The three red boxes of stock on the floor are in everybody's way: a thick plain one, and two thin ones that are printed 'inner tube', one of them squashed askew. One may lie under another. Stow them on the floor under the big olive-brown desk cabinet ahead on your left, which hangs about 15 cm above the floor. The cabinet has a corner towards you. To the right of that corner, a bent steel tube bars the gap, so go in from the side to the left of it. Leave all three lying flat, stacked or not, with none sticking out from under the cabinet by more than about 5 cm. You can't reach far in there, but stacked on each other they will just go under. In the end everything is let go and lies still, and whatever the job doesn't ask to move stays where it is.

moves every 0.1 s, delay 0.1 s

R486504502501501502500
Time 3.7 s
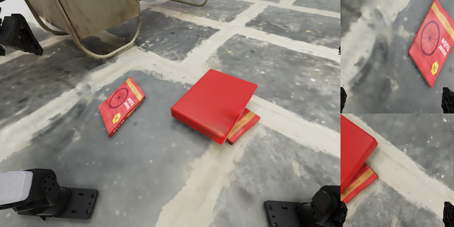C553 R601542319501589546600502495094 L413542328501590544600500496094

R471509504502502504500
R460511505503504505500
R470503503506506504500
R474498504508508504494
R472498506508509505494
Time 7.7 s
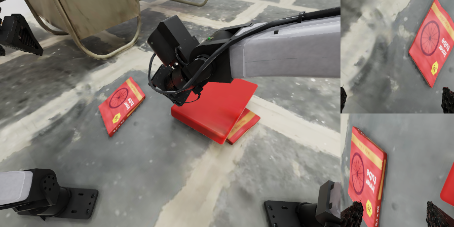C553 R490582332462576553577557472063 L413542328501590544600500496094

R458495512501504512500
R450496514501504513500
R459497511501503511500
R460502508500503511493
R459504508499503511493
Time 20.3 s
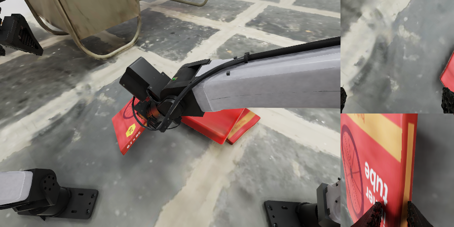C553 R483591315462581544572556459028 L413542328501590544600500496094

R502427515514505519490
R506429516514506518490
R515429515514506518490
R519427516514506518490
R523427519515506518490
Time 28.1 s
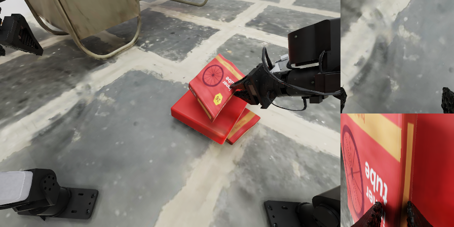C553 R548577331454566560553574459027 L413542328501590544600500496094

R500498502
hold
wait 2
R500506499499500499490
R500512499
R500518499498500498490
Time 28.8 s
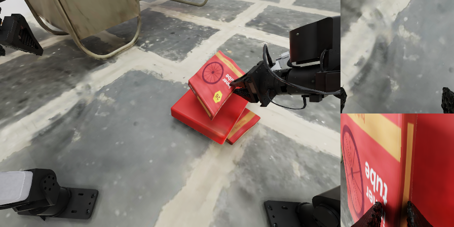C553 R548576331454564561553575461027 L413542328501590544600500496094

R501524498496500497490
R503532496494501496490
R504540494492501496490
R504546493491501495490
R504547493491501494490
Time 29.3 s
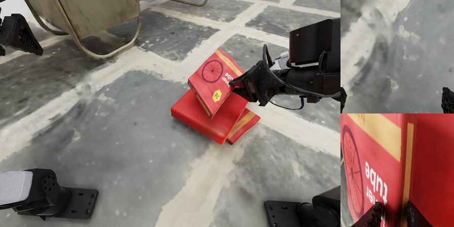C553 R548578332454563562553576462027 L413542328501590544600500496094

R504545494491501494490
R504543494492501494490
R504537494493501495490
R504532494493502495490
R502523495494502496529
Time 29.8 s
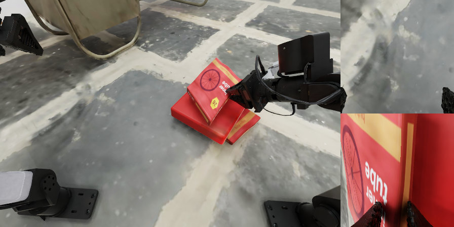C553 R547584332454566560554574460027 L413542328501590544600500496094

R501518496494502496529
R502519496493502496524
R505524493491502495500
R515526484489503495500
R525528476488503494500
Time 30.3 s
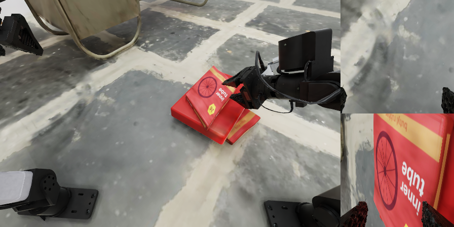C553 R546581334453562563554576464055 L413542328501590544600500496094

R534527469489499492500
R541531462489495489500
R537542460487487485500
R529550460485481482500
R522552463485477481500
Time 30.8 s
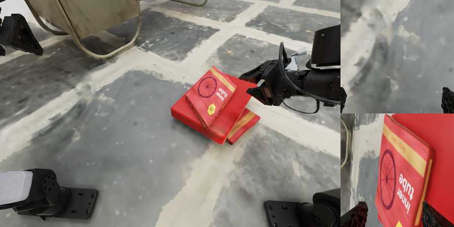C553 R559576332456560567562574474055 L413542328501590544600500496094

R517547465487475482500
R515541469488475483500
R514537472489474484500
R513536473490474484500
R513536471490474485500
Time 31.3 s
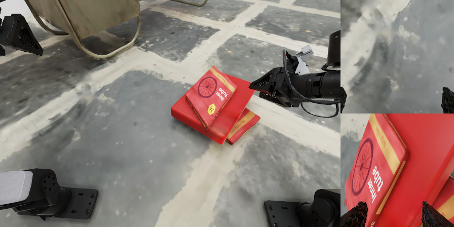C553 R567579329454566559581558497055 L413542328501590544600500496094

R512535470489474486500
R512534470489474487500
R511533470489473488500
R510533469489473489500
R509532468489473490500
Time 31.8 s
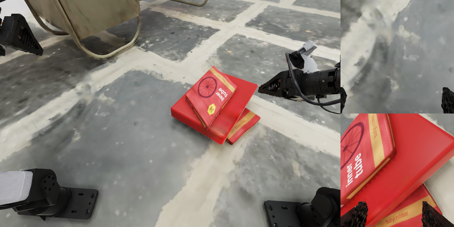C553 R575580329454572553589538525055 L413542328501590544600500496094

R508531467489473491500
R507531467489473492500
R506530466488473493500
R505531466488473494500
R503531466488474495500
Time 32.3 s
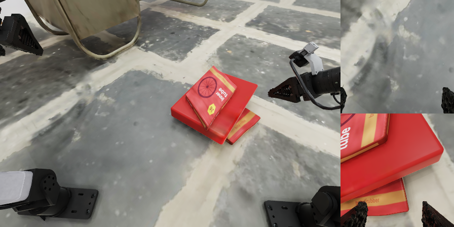C553 R583581329455577546583516553055 L413542328501590544600500496094

R501534465488474496500
R499535465488474496500
R497539466489474496500
R496541467489474497500
R495545467488474497496
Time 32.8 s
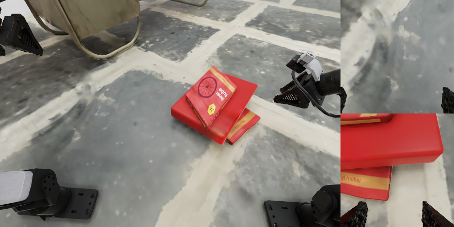C553 R587586329455580540564498577055 L413542328501590544600500496094

R495549466488474496500
R492553467488477497500
R491556467487481498500
R489552466484487500500
R487551465482492502500
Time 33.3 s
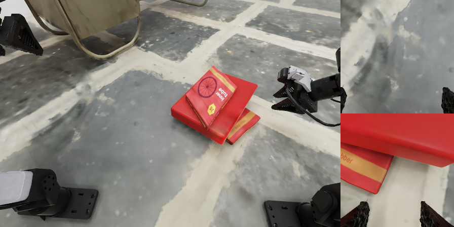C553 R588595329454582534541486590052 L413542328501590544600500496094

R485547466481496504500
R483547465480498505500
R484543463479499505500
R485541463479500505500
R486540462478501505500
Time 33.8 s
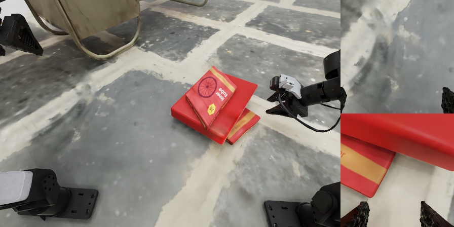C553 R587600331455582535537482591052 L413542328501590544600500496094

R485541461477501506500
R485542460477501506500
R485542459477502506500
R484542459477502506500
R485539459476502506500
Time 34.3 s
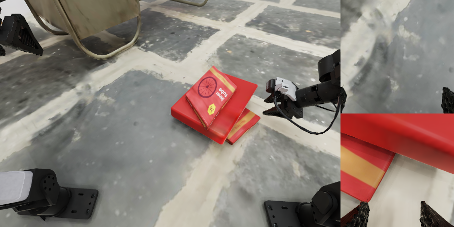C553 R586604332455582535536481591052 L413542328501590544600500496094

R486535459476502506500
R488533458476503506500
R488532458476503506500
R488532457476503506500
R488532457476503506500
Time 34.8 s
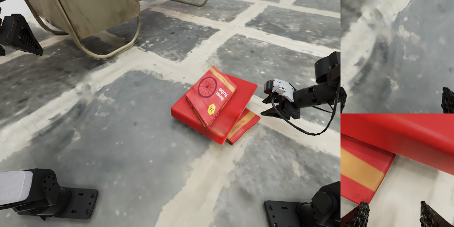C553 R586605332455582536536480591052 L413542328501590544600500496094

R488532457476503506500
R487532456476503506500
R487533456476503506500
R487533456476502506500
R487532456476502506500
R488532456476502506500
R487532456476502506500
R487532456476502506500
R488532456476502506500
R487532456476502506500
R487532456476502506500
R487532456476502506500
R487532456476502506500
R487532456476502506500
R489527460478502505500
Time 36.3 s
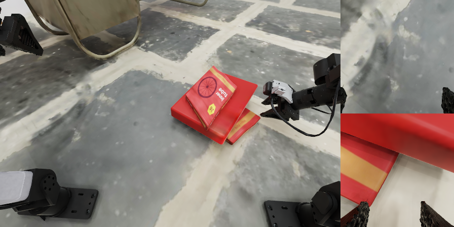C553 R585608330454583532536485592052 L413542328501590544600500496094

R492517468482502504500
R493512473485501503500
R493510475487501503500
R493508477488500503500
R494506478489500503500
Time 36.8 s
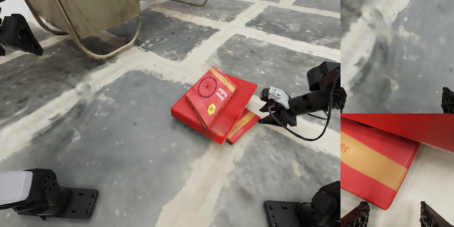C553 R584611327453584527538491592051 L413542328501590544600500496094

R494506480489500503500
R494505480490500503500
R494505480490500503500
R494505481490500503500
R494505481490500503500
R495505481490500503500
R494504481490500503500
R494504481490500503500
R495504481490500503500
R495504481490500503500
R495504481491500503500
R495504482491500503500
R495504482491500503500
R495504482491500503500
R495504482491500503500
R495504482491500503500
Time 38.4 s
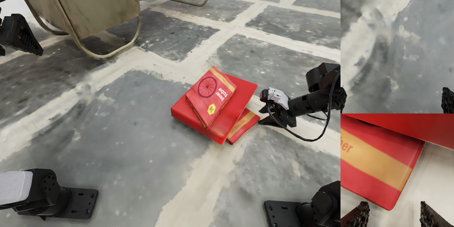C553 R584612326453584526538493592051 L413542328501590544600500496094

R495504483491500502500
R496503485493500502500
R497502489495500501500
R498501491496500501500
R498501493497500501500
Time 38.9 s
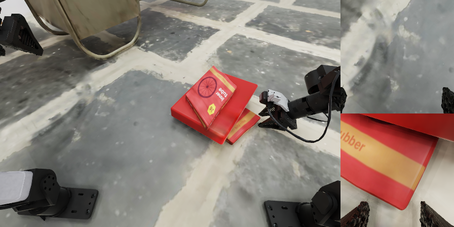C553 R583613323452585522538498593051 L413542328501590544600500496094

R498501494497500501500
R498501494497500501500
R498501494497500501500
R498501494497500501500
R494503496497499501500
R491504499497498501500
R488506502497497501500
R487505505499497500500
R490500517502496501500
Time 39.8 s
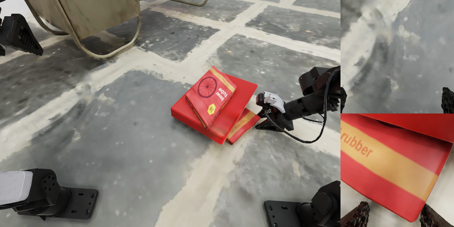C553 R580615322451585517535501594051 L413542328501590544600500496094

R490496526504494502500
R488494535506491503500
R486492541508489504500
R500500500500500500500
R500500500500500500500
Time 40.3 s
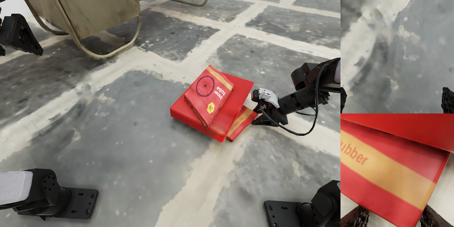C553 R579615329449585515530501595051 L413542328501590544600500496094

R500500494
R500500494
R500500494
R498497497498498500500
R497494500497495499500
R495493506498493500500
R493493513500491501500
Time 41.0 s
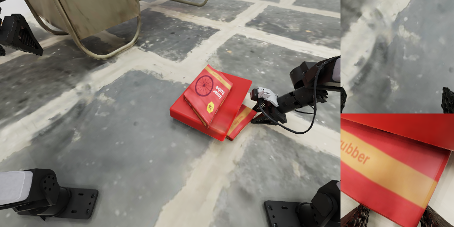C553 R579615329450585513529502596051 L413542328501590544600500496094

R489492521503490503500
R485490528505489504500
R481490534507488505500
R478490536507487506500
R474490537506486507500
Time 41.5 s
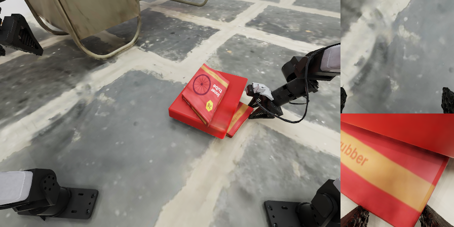C553 R576614336448585507518503598051 L413542328501590544600500496094

R471490537505485508500
R466490536504484508500
R462490532503484509500
R458490528502485509500
R456490524501486510500
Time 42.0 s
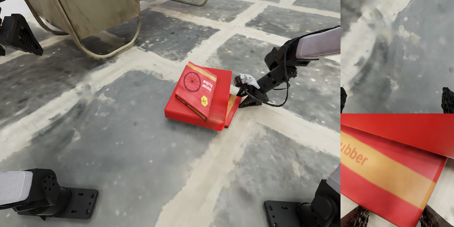C553 R568615351446584500501501600051 L413542328501590544600500496094

R455491520500487510500
R456491515499488510500
R461491510499491509500
R464491506498492509500
R467491503498494509500
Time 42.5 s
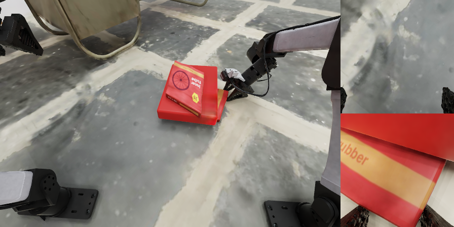C553 R558615358445583493489501599051 L413542328501590544600500496094

R468491503498494509500
R470492502499495509500
R471492502499495508500
R472492501499495508500
R475492501499496508500
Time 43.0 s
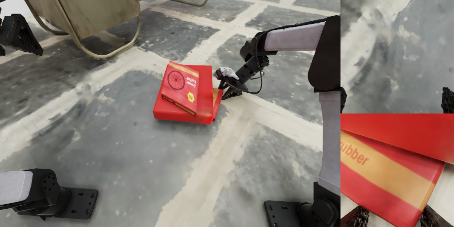C553 R553615360445583490485502599051 L413542328501590544600500496094

R478494501499496506500
R480496503498497505500
R481497503498497504500
R482497502499497504500
R484497500499497504500
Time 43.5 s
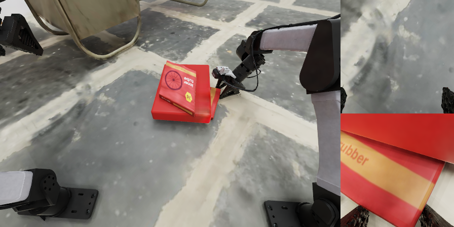C553 R551615361445583489483503599051 L413542328501590544600500496094

R485497499499497504500
R486497499499497504500
R486498499499498504500
R486498499499498504500
R486497499500498504500
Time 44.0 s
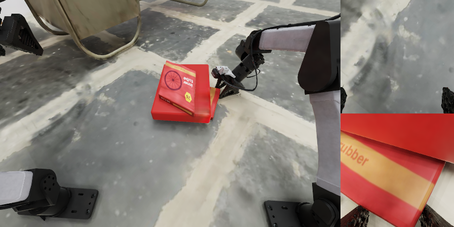C553 R551614361445582488483503599051 L413542328501590544600500496094

R486497499500498504500
R486498499500498504500
R486498499500497504500
R486498499500497504500
R486497499500498504500
R486497499499498504500
R486498499500498504500
R486497499500497504500
R486498499500497504500
R486498499500498504500
R479497499500497505500
R472496498500495506500
R464495499500494507500
R457494500500494508500
R452493499499495509500
R451493497498496510500
R452492498498497510500
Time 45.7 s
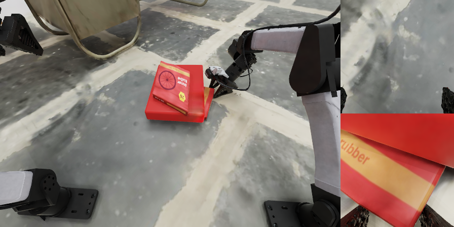C553 R542615362445582486478501597051 L413542328501590544600500496094

R452492498498498510500
R453492499498498510500
R452492499498499510500
R452492500498499510500
R452492499498499510500
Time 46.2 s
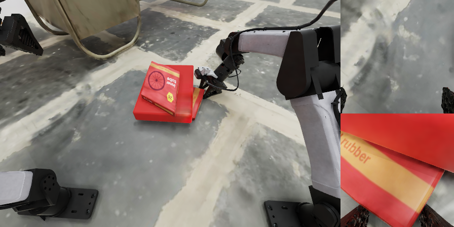C553 R531614361444581484476502597051 L413542328501590544600500496094

R452492500499499510500
R452492499499499511500
R451492499499499511500
R451492499499499512500
R450492499499499512500
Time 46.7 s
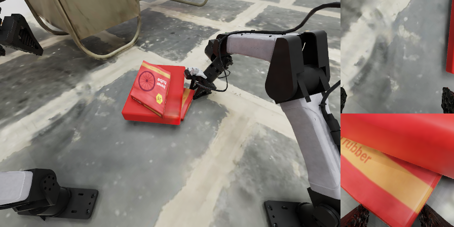C553 R520614360442579482475503597051 L413542328501590544600500496094

R450492499499499512500
R450492498499499512500
R450492497499499513500
R451492496499500513500
R451492497499500513500
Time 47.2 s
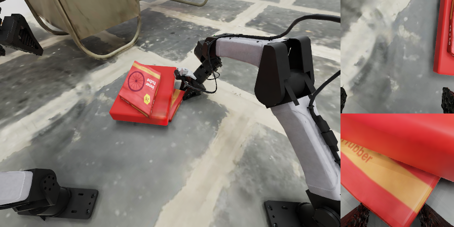C553 R509614359438576481476504597051 L413542328501590544600500496094

R451492497500500513500
R450492497500499513500
R450492497500499513500
R450492496500499513500
R451492495500500513500
